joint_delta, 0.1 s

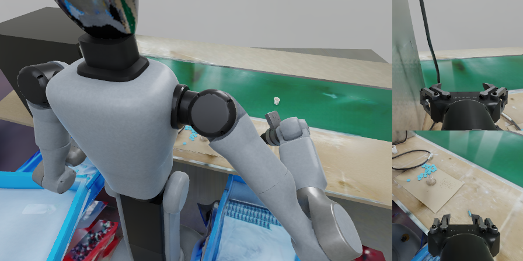R joints -103 38 52 117 19 -38 -43, 362 -332 124, 50 38 -78, 63 -77 3, 52. L joints 85 -78 -34 -115 -11 26 5, 541 226 188, 95 -13 -29, -14 -99 -1, 102. Camera -384 -290 862, 70 21 -68, 28 -96 0

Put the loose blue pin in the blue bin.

R707365263391506516471479
